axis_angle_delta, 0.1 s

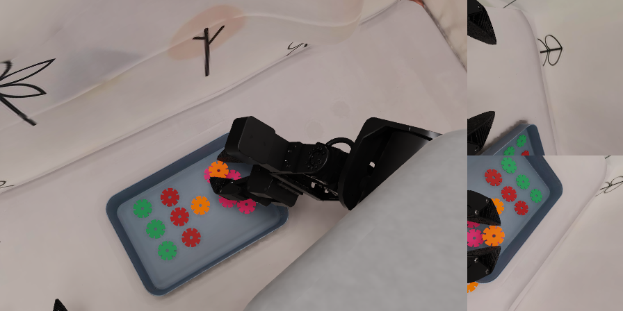R 331 5 66, 45 46 -77, 72 -69 0, 30. L 267 340 97, 78 -22 -58, -28 -96 0, 92. Camera 156 62 880, 22 -10 -97, -43 -90 0

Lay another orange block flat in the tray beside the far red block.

right position: 0.8 4.6 -2.2; rotation: 0.03 -0.16 0.99 3.7; gripper: 1.9
